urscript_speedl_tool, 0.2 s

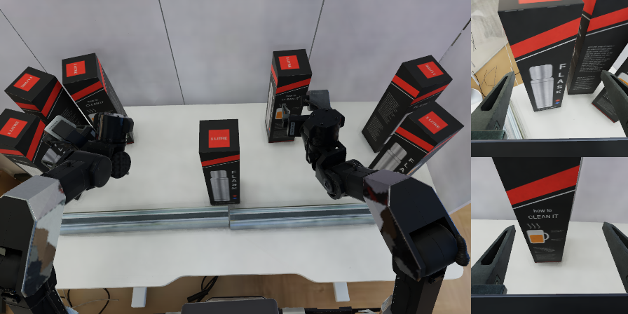R 162 632 495, -7 28 96, 100 -1 7, 96. L -410 625 382, -86 29 41, 43 0 90, 97. Camera 891, -1 87 49, 100 1 0

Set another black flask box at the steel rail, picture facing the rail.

speedl(in_tool([0.005, -0.015, 0.018, 0.03, 0.04, -0.02]), a=5) # right
rq_move(0) # right
speedl(in_tool([0.003, -0.009, 0.016, 0.17, 0.03, -0.07]), a=5) # left
rq_move(0) # left
